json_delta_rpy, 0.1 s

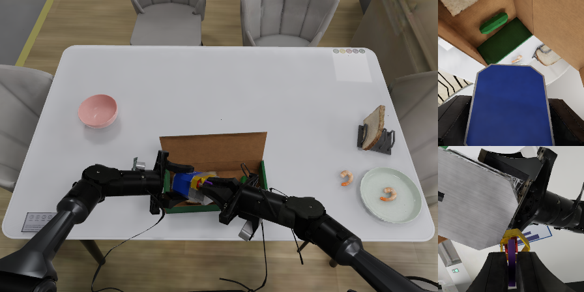R 250 7 264, 41 87 -27, -77 49 42, 4. L 293 69 185, 22 -83 -52, 77 -18 62, 53. Camera -3 -5 896, 49 -1 -87, -1 -100 1

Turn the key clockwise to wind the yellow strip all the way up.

{"right": {"position": {"x": 2.0, "y": -1.0, "z": 0.1}, "rotation": {"roll": 3.9, "pitch": 8.5, "yaw": -2.0}, "grip": 0.00}, "left": {"rotation": {"roll": -0.1, "pitch": 0.1, "yaw": 0.0}, "grip": 0.52}}
